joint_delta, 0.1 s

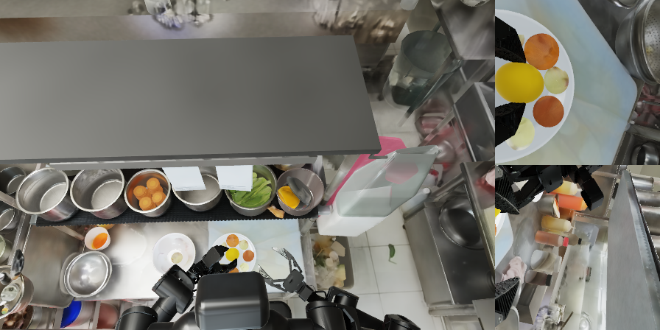R joints 12 -57 52 -95 -6 -52 -17, 271 -108 181, 67 74 5, 72 -67 20, 78. L joints 17 29 -30 -130 -1 50 -18, 301 19 54, 43 -56 -71, -79 -61 0, 47. Camera 41 -37 1411, 45 -2 -90, -3 -100 0

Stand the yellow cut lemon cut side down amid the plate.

R500501500500500500501501 L500499497517499486502496
